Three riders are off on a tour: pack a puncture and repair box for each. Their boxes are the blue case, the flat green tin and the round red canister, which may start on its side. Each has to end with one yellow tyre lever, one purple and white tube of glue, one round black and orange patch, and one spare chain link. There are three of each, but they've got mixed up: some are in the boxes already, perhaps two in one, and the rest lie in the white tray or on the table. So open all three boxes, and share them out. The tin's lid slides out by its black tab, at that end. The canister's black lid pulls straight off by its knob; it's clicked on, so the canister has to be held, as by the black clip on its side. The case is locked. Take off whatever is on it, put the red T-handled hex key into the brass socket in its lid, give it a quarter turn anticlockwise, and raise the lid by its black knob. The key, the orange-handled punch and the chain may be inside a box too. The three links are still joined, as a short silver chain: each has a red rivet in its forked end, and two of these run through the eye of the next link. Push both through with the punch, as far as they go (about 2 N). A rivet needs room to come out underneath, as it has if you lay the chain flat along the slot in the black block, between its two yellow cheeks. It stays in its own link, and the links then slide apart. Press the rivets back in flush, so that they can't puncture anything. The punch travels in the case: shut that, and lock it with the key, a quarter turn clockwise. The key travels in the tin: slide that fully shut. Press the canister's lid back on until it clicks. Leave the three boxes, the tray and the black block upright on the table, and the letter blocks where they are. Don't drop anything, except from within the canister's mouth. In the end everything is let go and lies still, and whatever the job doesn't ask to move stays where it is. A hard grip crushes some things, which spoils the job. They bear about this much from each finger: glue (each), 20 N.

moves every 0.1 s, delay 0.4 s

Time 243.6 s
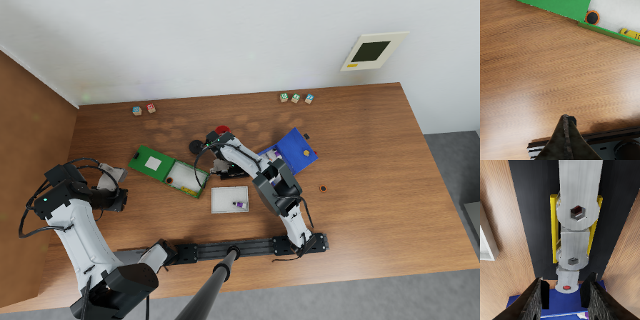C570 R499713319526597503488500599037 L400673280503597522599500487000

R500502500
hold
hold
R500499500500500501494
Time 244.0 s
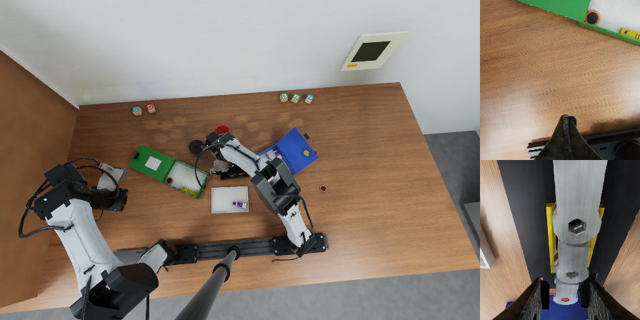C570 R499715319526597502488501599037 L400673280503597522599500487000

R500499500500500501494
R500499500500500501489
R500498500500500501489
R500498500500500501489
R500498500500500501489
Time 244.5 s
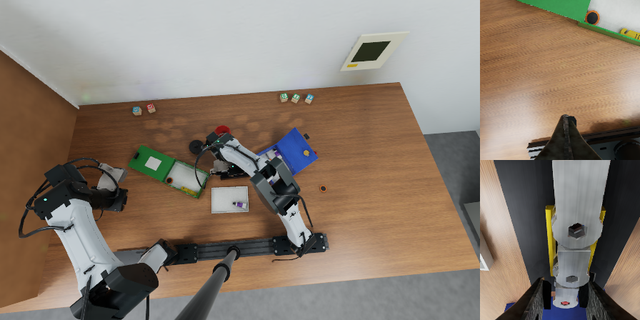C570 R499715319526597502488501599032 L400673280503597522599500487000

R500499499500500501490
R500498499500500501492
R500498499499500500495
R500498499499500500495
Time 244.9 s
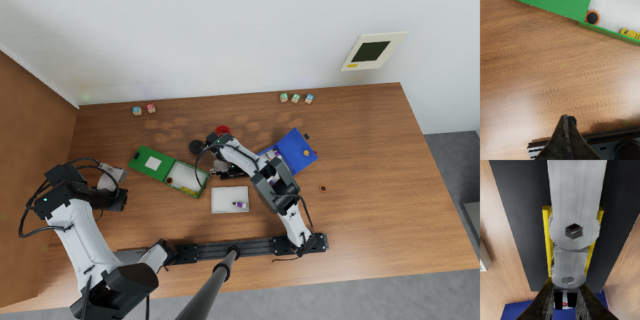C570 R499715320526596504488499599016 L400673280503597522599500487000

R499499500500500501504
hold
hold
hold
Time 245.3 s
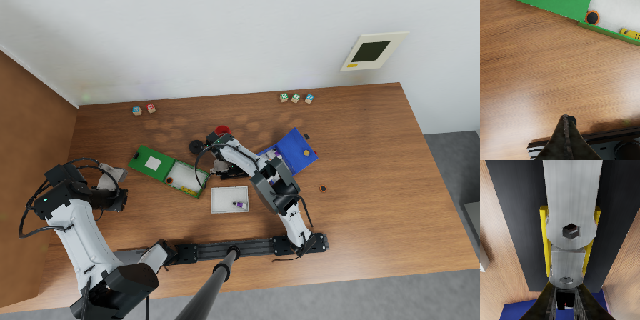C570 R499715320526596504488499599016 L400673280503597522599500487000

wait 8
R500500499500500500509
R501501499
R505501499
R508502500
R511502499
R513502500
R516503500
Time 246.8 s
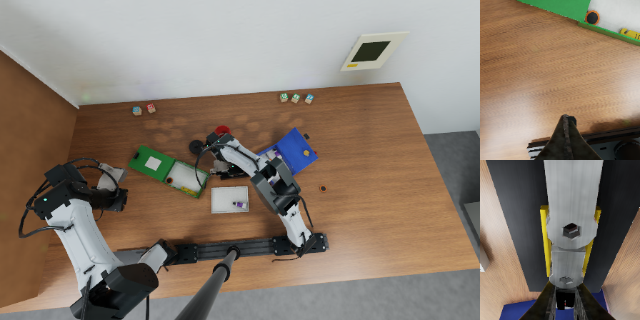C570 R499715320525597505487499599016 L400673280503597522599500487000

R514503500
R514502501
R514502502499501497500
R517502502499502497500
